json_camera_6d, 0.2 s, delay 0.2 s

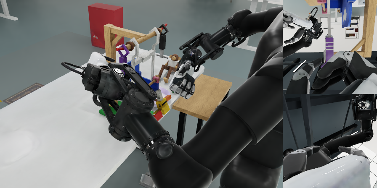R 132 -56 826, -2 -15 -99, -48 87 -12, 40, tips -3 99 204, -6 162 211, -16 119 142, -33 121 143, -50 129 144. L -72 -97 801, 56 -34 76, -82 -35 45, 32, tips 40 104 199, 44 161 203, 41 120 137, 59 124 134, 77 131 132. Camera 686, 1 -84 -55
{"right": {"position": [0.132, -0.056, 0.826], "rotation": [-0.875, -0.476, 0.087, -0.484, 0.867, -0.122], "gripper": 0.040, "thumb": [-0.003, 0.099, 0.204], "index": [-0.006, 0.162, 0.211], "middle": [-0.016, 0.119, 0.142], "ring": [-0.033, 0.121, 0.143], "little": [-0.050, 0.129, 0.144]}, "left": {"position": [-0.072, -0.097, 0.801], "rotation": [-0.110, 0.873, 0.475, -0.822, -0.348, 0.451], "gripper": 0.032, "thumb": [0.040, 0.104, 0.199], "index": [0.044, 0.161, 0.203], "middle": [0.041, 0.120, 0.137], "ring": [0.059, 0.124, 0.134], "little": [0.077, 0.131, 0.132]}}

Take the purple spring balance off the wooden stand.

{"right": {"position": [0.132, -0.056, 0.826], "rotation": [-0.875, -0.477, 0.085, -0.484, 0.866, -0.123], "gripper": 0.037, "thumb": [-0.003, 0.099, 0.204], "index": [-0.006, 0.162, 0.211], "middle": [-0.016, 0.119, 0.142], "ring": [-0.033, 0.122, 0.143], "little": [-0.050, 0.129, 0.144]}, "left": {"position": [-0.057, -0.105, 0.820], "rotation": [-0.106, 0.862, 0.496, -0.820, -0.358, 0.447], "gripper": 0.036, "thumb": [0.040, 0.105, 0.199], "index": [0.044, 0.160, 0.203], "middle": [0.041, 0.120, 0.137], "ring": [0.059, 0.123, 0.134], "little": [0.077, 0.131, 0.132]}}
